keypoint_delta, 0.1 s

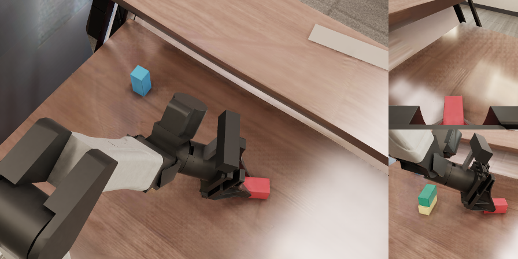R 90 816 308, 89 44 -8, -7 -4 -100, 26. Camera 834, 0 89 46, 100 0 0

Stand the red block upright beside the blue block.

R494454525483523489487530541
